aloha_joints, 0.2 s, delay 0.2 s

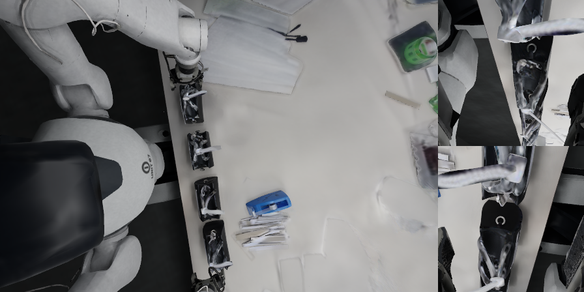R joints 98 -81 -122 -130 128 36 17, 236 -442 325, 3 -17 -99, -99 -14 -1, 100. L joints -82 -75 101 -122 -149 49 -23, 263 290 314, -20 -17 -97, 98 -9 -19, 99. Camera 341 14 1036, 1 3 -100, 99 -16 1
[-1.431, -1.313, 1.768, -2.122, -2.608, 0.857, -0.399, 0.83, 1.714, -1.413, -2.136, -2.269, 2.236, 0.627, 0.295, 0.84]

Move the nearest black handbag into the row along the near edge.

[-1.443, -1.321, 1.773, -2.115, -2.600, 0.872, -0.413, 0.83, 1.714, -1.413, -2.136, -2.269, 2.236, 0.627, 0.295, 0.84]
